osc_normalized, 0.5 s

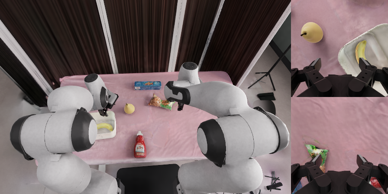R 445 -220 192, -1 1 -100, -98 19 1, 80. L 460 224 144, 3 -10 -99, -88 47 -7, 85. Camera -124 1 1102, 57 -1 -82, -5 -100 -2

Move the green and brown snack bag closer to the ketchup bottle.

[0.296, 0.203, -0.251, -0.009, -0.011, -0.084, -0.88, 0.248, -0.306, -0.037, -0.040, 0.139, -0.545, -1.00]
